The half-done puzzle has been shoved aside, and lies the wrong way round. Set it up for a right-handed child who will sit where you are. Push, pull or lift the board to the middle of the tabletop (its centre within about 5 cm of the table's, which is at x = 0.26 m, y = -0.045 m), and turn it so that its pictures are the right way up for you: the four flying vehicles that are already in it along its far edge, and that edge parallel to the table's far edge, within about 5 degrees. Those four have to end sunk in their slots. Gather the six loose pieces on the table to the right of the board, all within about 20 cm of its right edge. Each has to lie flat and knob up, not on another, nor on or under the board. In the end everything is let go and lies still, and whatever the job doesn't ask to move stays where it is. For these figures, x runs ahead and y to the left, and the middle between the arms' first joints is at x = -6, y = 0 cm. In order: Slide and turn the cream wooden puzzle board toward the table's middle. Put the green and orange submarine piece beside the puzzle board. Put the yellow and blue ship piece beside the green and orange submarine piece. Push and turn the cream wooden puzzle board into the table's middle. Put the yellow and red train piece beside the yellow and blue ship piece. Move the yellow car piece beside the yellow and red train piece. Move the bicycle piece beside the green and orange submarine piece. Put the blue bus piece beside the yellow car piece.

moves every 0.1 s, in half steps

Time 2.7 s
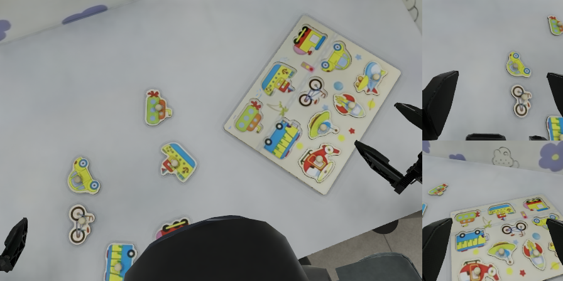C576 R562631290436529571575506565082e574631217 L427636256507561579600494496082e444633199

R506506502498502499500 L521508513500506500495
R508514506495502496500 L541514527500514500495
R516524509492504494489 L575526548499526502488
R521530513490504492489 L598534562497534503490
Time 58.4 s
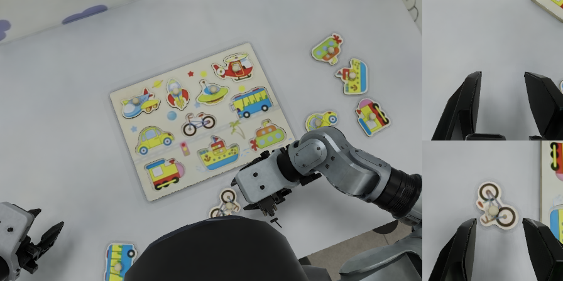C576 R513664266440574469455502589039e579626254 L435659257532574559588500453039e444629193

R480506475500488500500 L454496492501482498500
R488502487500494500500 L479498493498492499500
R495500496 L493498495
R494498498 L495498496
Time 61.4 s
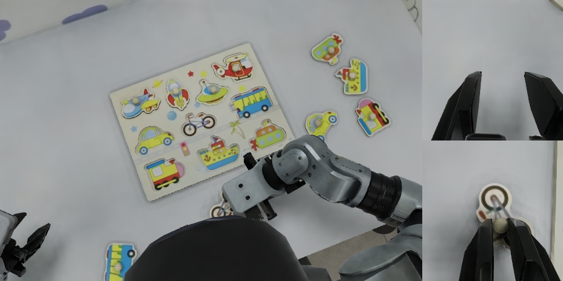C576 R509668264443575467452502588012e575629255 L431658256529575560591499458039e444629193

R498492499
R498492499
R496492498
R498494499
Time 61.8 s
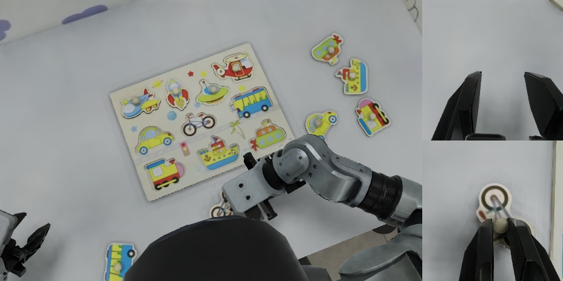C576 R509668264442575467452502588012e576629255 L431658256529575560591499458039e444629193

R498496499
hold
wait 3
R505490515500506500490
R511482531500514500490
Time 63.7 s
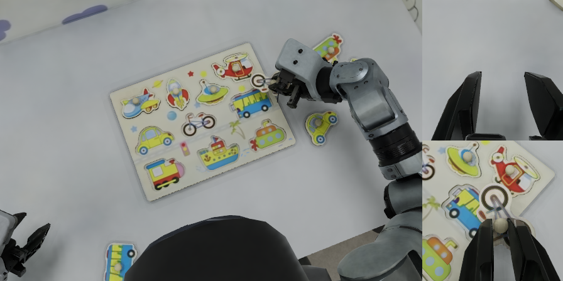C576 R530662321440573532548502588012e571627263 L431658256529575560591499458039e444629193

R562520616499562497490
R565532611498560495490
R549550574498542495490
R536562543498526495490
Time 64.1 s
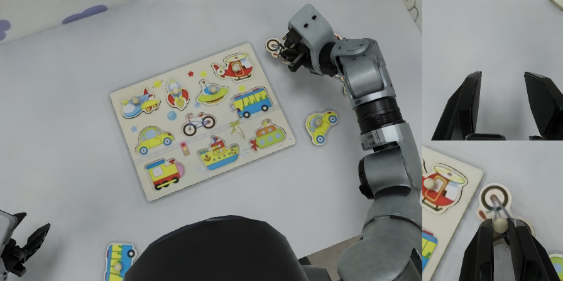C576 R538667337451574547572503569012e563626271 L431658256529575560591499458039e444629193

R522554515500512494490
R513538510502504494490
R508516508
R507508505
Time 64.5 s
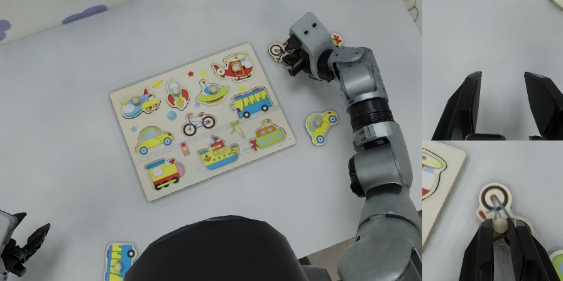C576 R540674339454574548575503567012e560627272 L431658256529575560591499458039e444629193

R502500505
R500498504
hold
hold
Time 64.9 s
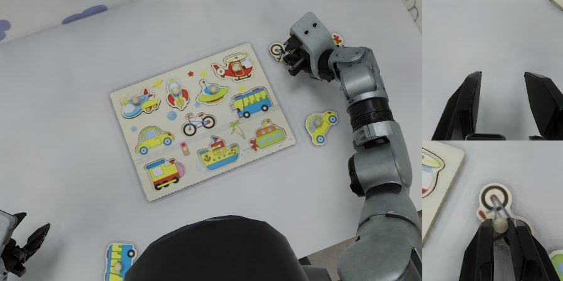C576 R540674339454574549574502567012e560626272 L431658256529575560591499458039e444629193

hold
hold
hold
hold
R500496500500500500529
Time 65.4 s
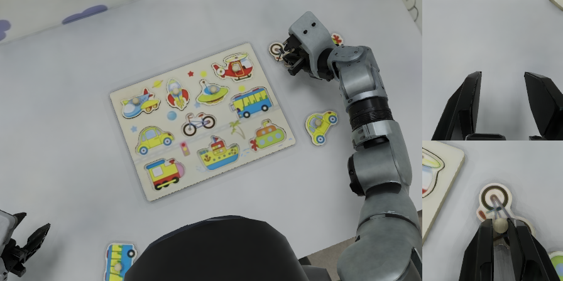C576 R540674339455575549574501567015e560626272 L431658256529575560591499458039e444629193

R500494500500500500529
R500486500500500500522
R503482499
R495454487500496500500
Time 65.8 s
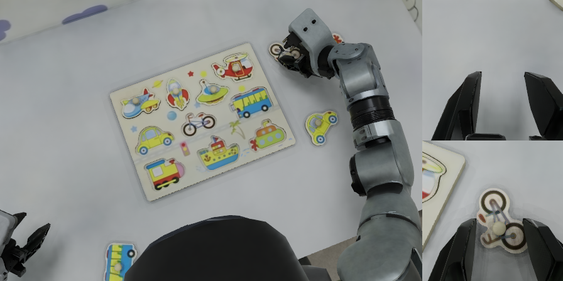C576 R540671339455575549574500568039e561626272 L431658256529575560591499458039e444629193

R485430474499490502500
R453434442498472504500
R425456415498458504500
R410482394498448504500
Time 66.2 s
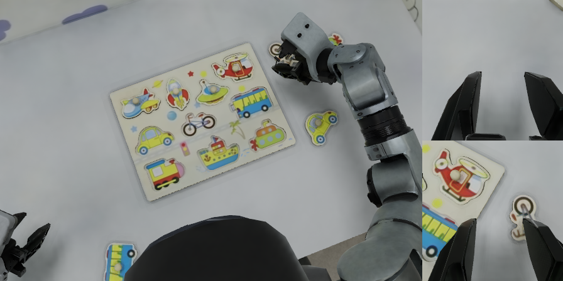C576 R533663329448575540561500579039e567627267 L431658256529575560591499458039e444629193

R407490388498446504500
R409494389498444504500
R410496387499444502500
R413500386499446502500
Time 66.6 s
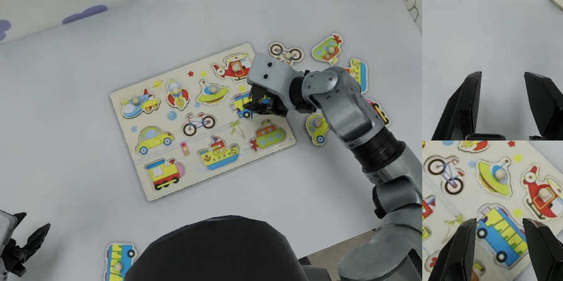C576 R517662311437575521532500595039e569629264 L431658256529575560591499458039e444629193

R415504385497446501500
R416506383497446501500
R416506383497446501500
R417506386497446501500
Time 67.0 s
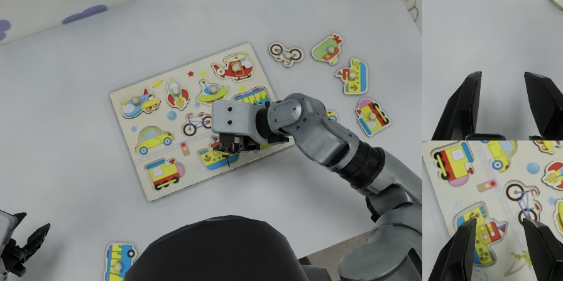C576 R501662291433574499499500600039e566631264 L431658256529575560591499458039e444629193

R418508384498446499500
R422510384498446499500
R422510384496446498500
R424510385497446497500
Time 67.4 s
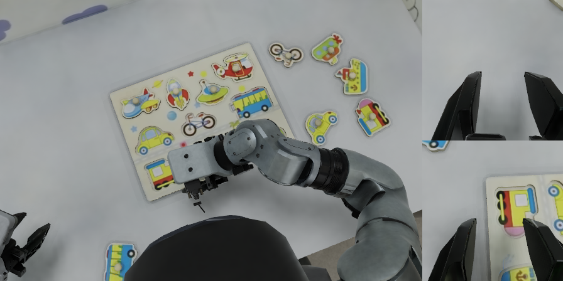C576 R486662272436573477466500594039e556632268 L431658256529575560591499458039e444629193

R424512385497446497500
R428516386498448495500
R427516388498448495500
R431514394499450497500
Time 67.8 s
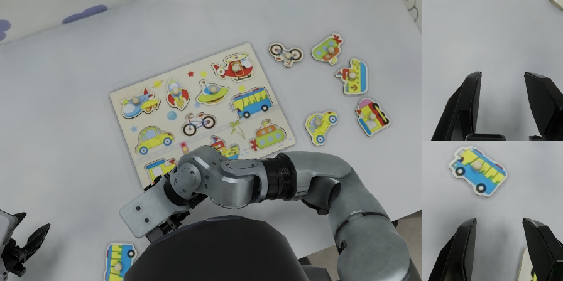C576 R471663253447574458437500578039e540633270 L431658256529575560591499458039e444629193

R436514402499452497500
R448512420497462497500
R458508435497470497500
R476506464497484497500
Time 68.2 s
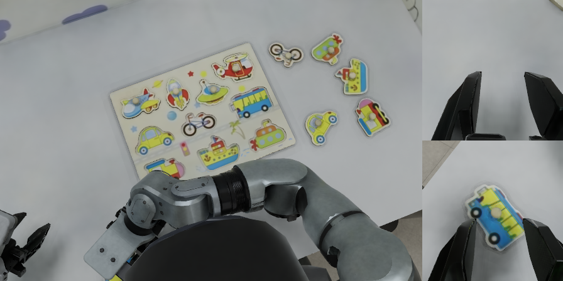C576 R462665240459574447422501562039e527631268 L431658256529575560591499458039e444629193

R490502483498492499500
R499500493
R497496492
R499496493
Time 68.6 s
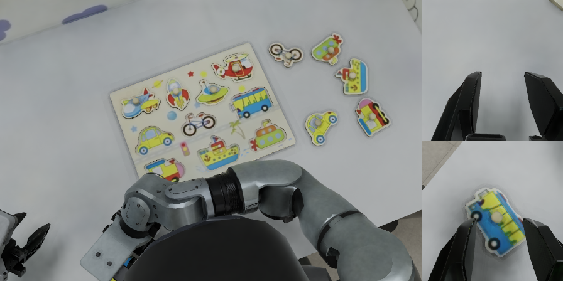C576 R462665239461575447420501560039e525630267 L431658256529575560591499458039e444629193

R499496493
R498496495
R497496497
R497496497
